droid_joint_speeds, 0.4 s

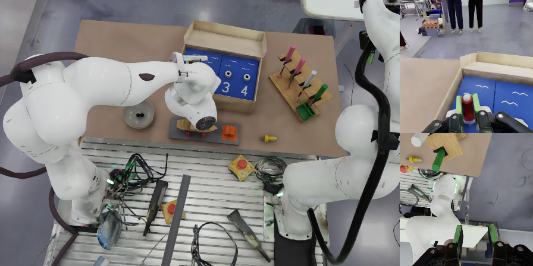R joints 4 -12 -12 -98 -14 60 -25, 345 -523 392, -47 -12 -87, 28 -96 -2, 41. L joints -59 3 1 -136 89 116 -134, 453 49 143, 90 23 -37, 25 -97 0, 14. Camera -248 -25 1162, 37 1 -93, 8 -100 1

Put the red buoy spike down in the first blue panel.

[0.00, 0.00, 0.00, 0.00, 0.00, 0.00, 0.00, 0.51, 0.00, -0.01, 0.00, -0.01, 0.00, 0.00, 0.00, 0.95]
